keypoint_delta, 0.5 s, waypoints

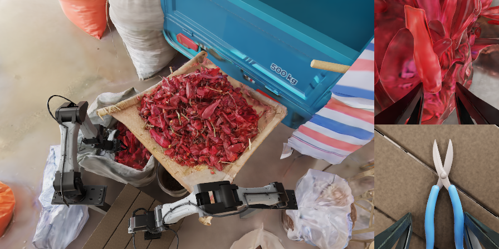R -142 1083 89, -32 95 -7, -12 3 99, 64. L -346 1215 527, 65 74 15, 76 -65 -7, 42. Camera 1428, 2 87 50, 100 -3 0

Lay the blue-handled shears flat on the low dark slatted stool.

R529435520502499495501500504 L483429493495511488483510497
